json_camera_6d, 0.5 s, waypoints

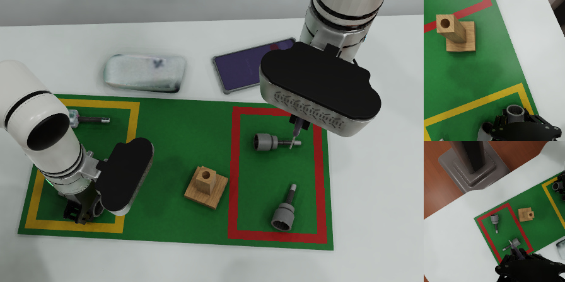R 113 -30 593, 0 42 91, -88 -44 20, 10. L -192 102 765, -3 41 91, -38 84 -39, 32. Camera 763, 0 -42 -91
{"right": {"position": [0.113, -0.030, 0.593], "rotation": [-0.482, 0.792, -0.373, -0.876, -0.439, 0.201], "gripper": 0.010}, "left": {"position": [-0.192, 0.102, 0.765], "rotation": [0.925, 0.357, -0.129, -0.378, 0.838, -0.393], "gripper": 0.032}}

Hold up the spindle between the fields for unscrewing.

{"right": {"position": [0.113, -0.030, 0.593], "rotation": [-1.000, 0.008, -0.005, -0.009, -0.907, 0.422], "gripper": 0.000}, "left": {"position": [-0.190, 0.098, 0.754], "rotation": [0.925, 0.357, -0.129, -0.378, 0.839, -0.392], "gripper": 0.047}}
